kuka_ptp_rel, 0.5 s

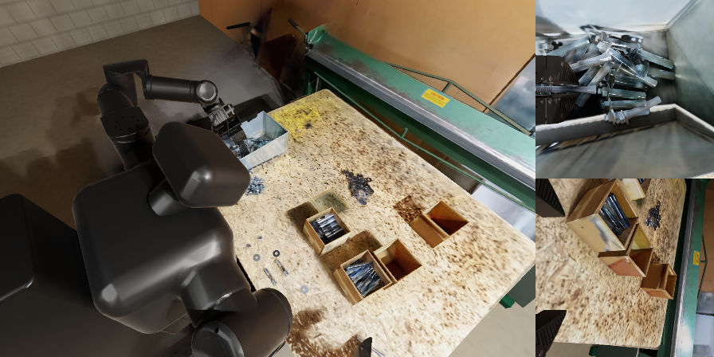R joints 42 -7 -62 -140 -14 38 70, 269 -443 123, 76 32 -57, 39 -92 0, 108. L joints -90 91 -100 -117 123 55 40, 362 370 42, 22 -2 -98, -10 -99 0, 11. Camera 14 -276 853, 35 48 -81, 81 -59 0

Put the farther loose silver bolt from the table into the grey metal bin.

L: PTP_REL {A1 0.00, A2 -0.01, A3 0.01, A4 0.06, A5 -0.04, A6 0.12, A7 -0.04}
L: GRIP(31.9)
